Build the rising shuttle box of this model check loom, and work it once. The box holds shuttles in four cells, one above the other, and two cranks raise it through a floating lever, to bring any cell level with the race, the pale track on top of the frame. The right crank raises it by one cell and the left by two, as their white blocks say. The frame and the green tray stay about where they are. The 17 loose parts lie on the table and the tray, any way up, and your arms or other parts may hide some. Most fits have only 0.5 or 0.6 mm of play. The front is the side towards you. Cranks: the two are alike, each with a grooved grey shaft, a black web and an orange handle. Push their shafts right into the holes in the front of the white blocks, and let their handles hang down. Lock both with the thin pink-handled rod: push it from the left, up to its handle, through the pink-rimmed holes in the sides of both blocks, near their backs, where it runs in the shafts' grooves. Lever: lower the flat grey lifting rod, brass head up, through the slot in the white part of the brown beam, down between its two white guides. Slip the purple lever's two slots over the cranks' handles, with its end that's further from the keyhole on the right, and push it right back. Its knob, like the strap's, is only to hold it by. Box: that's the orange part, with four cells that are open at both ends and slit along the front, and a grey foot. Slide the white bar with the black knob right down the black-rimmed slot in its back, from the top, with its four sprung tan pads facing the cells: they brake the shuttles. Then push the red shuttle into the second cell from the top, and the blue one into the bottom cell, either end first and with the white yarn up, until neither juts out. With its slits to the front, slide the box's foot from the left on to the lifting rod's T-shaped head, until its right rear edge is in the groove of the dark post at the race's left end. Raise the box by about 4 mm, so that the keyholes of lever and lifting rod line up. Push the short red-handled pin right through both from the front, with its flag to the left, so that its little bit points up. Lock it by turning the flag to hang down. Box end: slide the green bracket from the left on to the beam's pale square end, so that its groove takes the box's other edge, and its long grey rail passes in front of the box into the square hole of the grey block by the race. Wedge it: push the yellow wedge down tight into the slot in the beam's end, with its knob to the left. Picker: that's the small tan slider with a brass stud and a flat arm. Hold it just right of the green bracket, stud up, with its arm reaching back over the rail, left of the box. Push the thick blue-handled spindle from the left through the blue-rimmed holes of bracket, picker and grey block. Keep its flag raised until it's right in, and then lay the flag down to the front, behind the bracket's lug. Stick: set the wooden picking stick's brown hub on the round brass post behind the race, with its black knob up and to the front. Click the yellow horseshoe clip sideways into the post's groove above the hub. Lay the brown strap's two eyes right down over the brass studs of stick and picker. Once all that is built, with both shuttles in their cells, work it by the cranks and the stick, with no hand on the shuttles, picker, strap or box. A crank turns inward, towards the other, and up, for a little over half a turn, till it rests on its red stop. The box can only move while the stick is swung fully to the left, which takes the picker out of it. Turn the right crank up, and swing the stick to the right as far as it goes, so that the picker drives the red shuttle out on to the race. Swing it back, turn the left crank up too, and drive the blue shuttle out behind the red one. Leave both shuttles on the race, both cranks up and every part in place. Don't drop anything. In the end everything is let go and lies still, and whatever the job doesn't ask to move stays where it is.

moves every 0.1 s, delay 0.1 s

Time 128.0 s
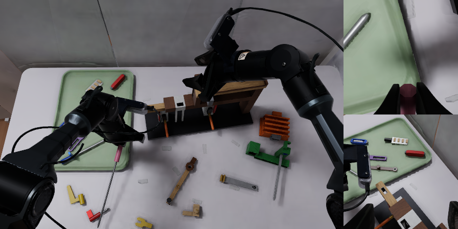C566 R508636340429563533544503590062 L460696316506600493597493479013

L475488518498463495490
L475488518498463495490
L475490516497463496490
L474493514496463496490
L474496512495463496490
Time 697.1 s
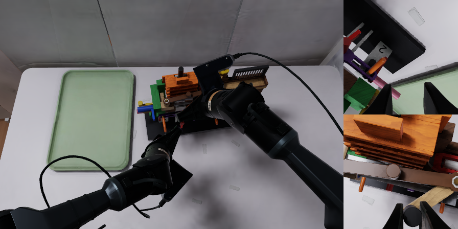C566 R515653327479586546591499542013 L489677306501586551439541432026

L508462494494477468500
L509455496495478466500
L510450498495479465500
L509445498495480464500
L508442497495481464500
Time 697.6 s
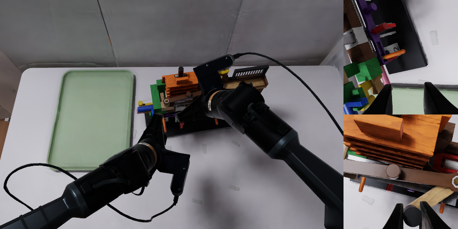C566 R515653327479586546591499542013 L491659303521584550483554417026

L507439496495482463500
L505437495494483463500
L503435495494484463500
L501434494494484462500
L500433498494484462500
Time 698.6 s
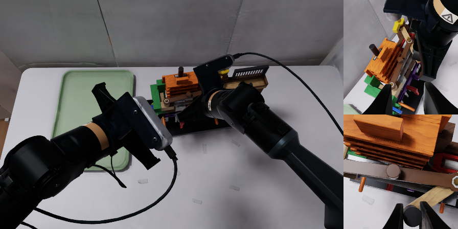C566 R515653327479586546591499542013 L491615306557554562561524424027

L505496509499498495500
L505496506499499495500
L505496505500499496500
L505496505500499496500
L504496505500499496500
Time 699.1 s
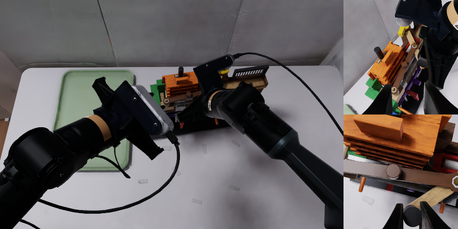C566 R515653327479586546591499542013 L491614308557553563563520425027

L504496506500499496500
L504496505500499497500
L505496505500499497500
L504496505500499496500
L503497506500499497500
L503497505500499497500
L504497505501499497500
L504497505500499497500
L503497505500499497500
L503497505500499497500
L503497505500499497500
L503497505500499497500
L504497505500499497500
L504497505500499497500
R509499495 L503497505500499497500
R518498490501499500490 L503497505500499497500
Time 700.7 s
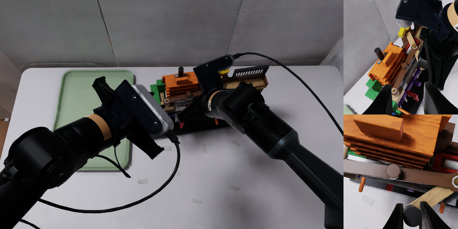C566 R515653327479586546591499542013 L491614308557553563564520426027

R524498488 L503497505500499497500
R526498490 L504497505500499497500
R525498492 L504497505500499497500
R525498494 L503497504500499497500
R527498496 L503496504
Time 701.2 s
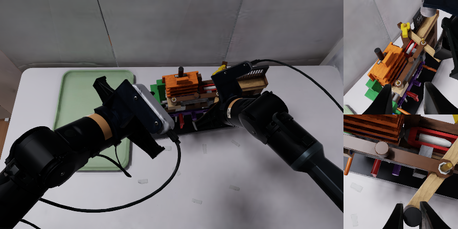C566 R525653323480586546590498543013 L491614309557553563564520426027

R527499498 L503496504
R527499500 L503496503
R527499502 L503497503
R527499505 L503497503
R526499506500500501490 L502497504
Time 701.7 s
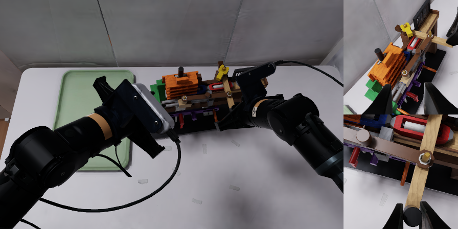C566 R538653323480586546590498543013 L492614309557553563564519426027

R524500508 L502497504
R523501510499500501490 L502497504
R520501511 L503497503
R517501511 L503497503
R513501509 L503497503
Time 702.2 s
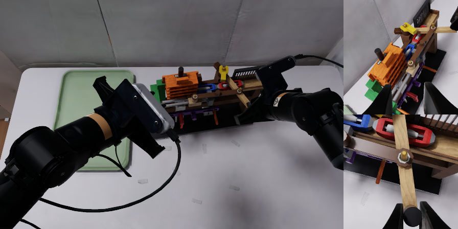C566 R548653327480586547590497543013 L492614309557553563564519426027

R510501508 L503497504
R508501507 L503497504
R507501506 L503497503
R505501505 L503497503
R503501504 L502497504
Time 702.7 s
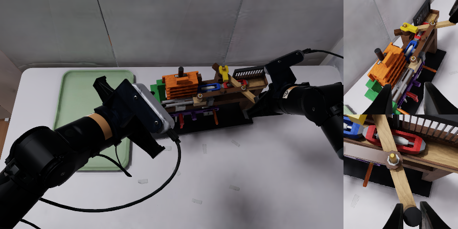C566 R552653331480586547590497544013 L492614309557553563564519426027

R502501503 L502497504
R501501502 L502497504
L503497503
R501501502 L503497503
R503501504 L503497503
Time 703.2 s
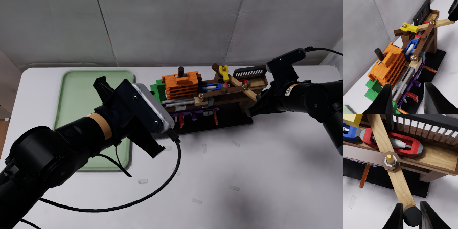C566 R554653332480586547590497544013 L492614309557553563564519426027

R502501503 L503497503
R501501502 L503497503
L502497504
L502497504
L502497504
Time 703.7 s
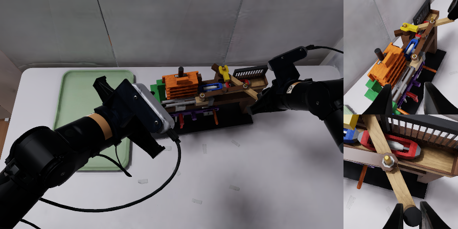C566 R554653333480586547590497544013 L492614309557553563564519426027

L503497503
L503497503
L503497503
L502497504
L502497504
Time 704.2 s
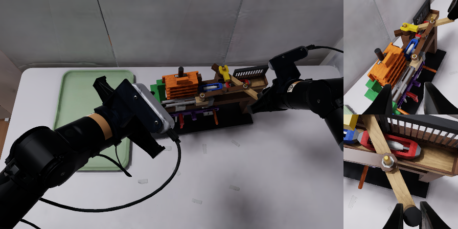C566 R554653333479586546590499543013 L492614309557553563564519426027

L502497503
L502498502
L502498502
L502498502
L502498502
L502498502
L502498502
L501499501
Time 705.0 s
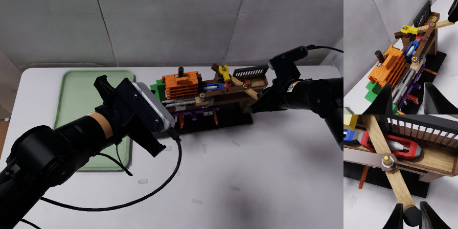C566 R554653333479586546590499543013 L492614309558552563564519426027

hold
hold
hold
R500501500500500500526
R500501500500500500526
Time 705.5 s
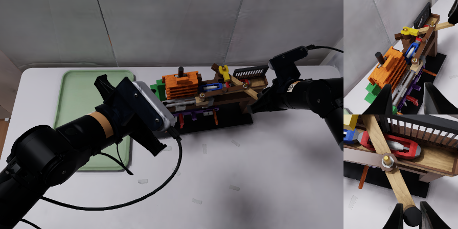C566 R554653333479586546590499543016 L492613309558551563565519426027

R500500500500500500519
hold
hold
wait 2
R503488494
R505477488
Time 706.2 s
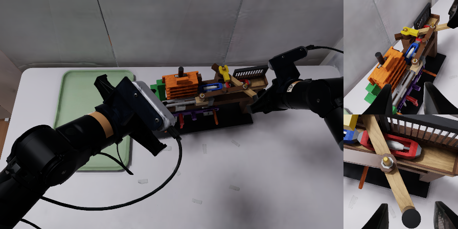C566 R554653333479587545590500543038 L492613309558551563565518426027

R490466485502500503500
R473459486504499506500
R452463489505499510500
R438469491505498512500
R441475491505498512500
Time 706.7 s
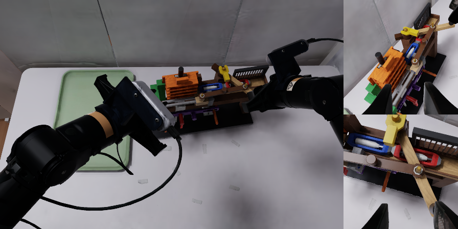C566 R545641328472583547589504545038 L492613309558551563565518426027

R447478492505498511500
R468485496504500507500
R486490499503501504500
R497495502
R500496502
